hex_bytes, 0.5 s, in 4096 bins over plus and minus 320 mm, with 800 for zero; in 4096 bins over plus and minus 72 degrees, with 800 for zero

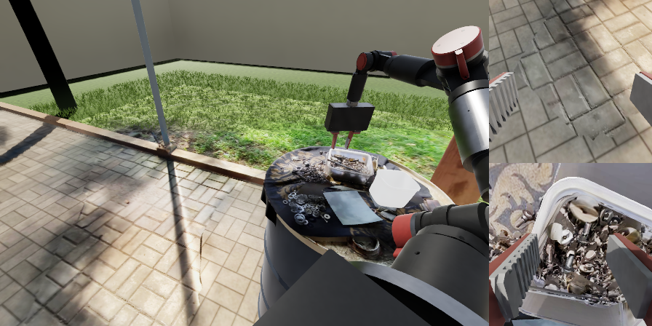R 370 391 713, 2 100 2, 100 -2 1, 43. L -627 907 76, -49 67 56, 77 3 64, 70. Base. Head -40 33. Camera 483, 0 56 83, 100 -1 0

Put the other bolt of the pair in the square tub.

85445D9118257D866761980080080080080080000080080080D800800
